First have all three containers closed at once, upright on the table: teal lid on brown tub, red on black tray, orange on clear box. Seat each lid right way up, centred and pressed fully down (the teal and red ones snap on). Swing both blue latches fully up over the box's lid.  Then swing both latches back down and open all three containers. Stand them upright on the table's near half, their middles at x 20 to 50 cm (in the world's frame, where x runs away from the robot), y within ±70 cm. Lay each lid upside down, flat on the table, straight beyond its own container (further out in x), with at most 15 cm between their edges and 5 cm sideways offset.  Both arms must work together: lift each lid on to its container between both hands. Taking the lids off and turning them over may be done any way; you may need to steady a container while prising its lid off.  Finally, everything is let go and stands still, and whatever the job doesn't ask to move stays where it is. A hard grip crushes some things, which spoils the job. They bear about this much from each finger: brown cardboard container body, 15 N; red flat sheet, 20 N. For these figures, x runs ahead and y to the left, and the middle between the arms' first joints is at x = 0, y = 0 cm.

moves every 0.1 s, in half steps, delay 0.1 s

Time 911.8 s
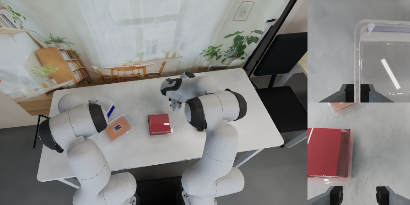C557 R526770422466594496491501600041e554645336 L396777393503600508537491593007e432643320

L499486430502464498494
L498486419504462498494
L494486413504458498494
L499488430504466498494
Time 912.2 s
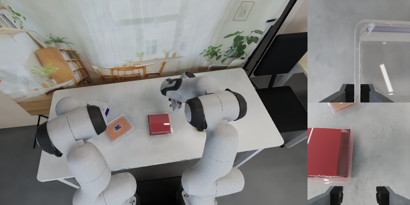C557 R526770422466594496491501600041e554645336 L393777384501600509519491598007e432641316

L496488419504462498494
L494488415504456498494
L499488430504464498494
L497488421504460498494
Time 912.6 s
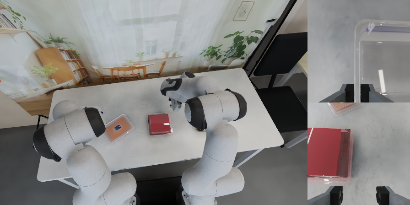C557 R526770422466594496491501600041e554645336 L389777374499600509501491600007e433639312

L494488417506456499494
L499488432504466498494
L495488423504462498494
L495488421506460499494
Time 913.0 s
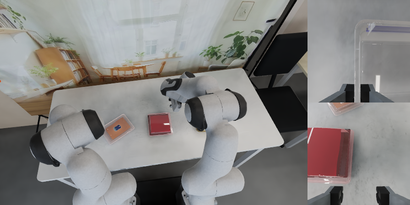C557 R526770422466594496491501600041e554645336 L386777364497600509482490598007e433637308

L499488432506464499494
L505508448506476499494
L509522467504486498494
L510534479504494498494
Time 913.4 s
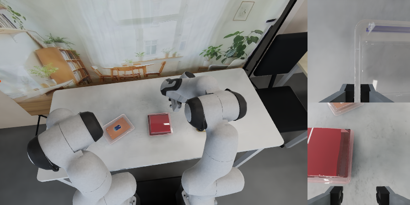C557 R526770422466594496491501600041e554645336 L384777356496599510467489594007e432636305

L507534485
L505536486
L501534490
L498532496
